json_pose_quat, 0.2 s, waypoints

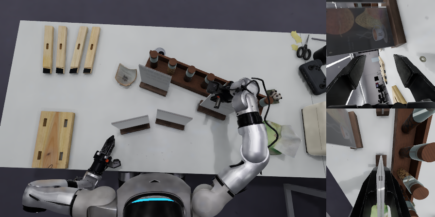R 338 -228 153, 9 28 -95, 92 -38 -2, 6. L 192 161 78, 89 -40 -20, -16 14 -98, 55. Camera 155 2 849, 20 -5 -98, -2 -100 5
{"right": {"position": [0.338, -0.228, 0.153], "rotation": [0.092, -0.823, -0.548, -0.119], "gripper": 0.006}, "left": {"position": [0.192, 0.161, 0.078], "rotation": [0.361, -0.399, 0.664, -0.519], "gripper": 0.055}}

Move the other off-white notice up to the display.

{"right": {"position": [0.340, -0.229, 0.154], "rotation": [0.087, -0.823, -0.548, -0.122], "gripper": 0.000}, "left": {"rotation": [0.360, -0.400, 0.665, -0.519], "gripper": 0.056}}
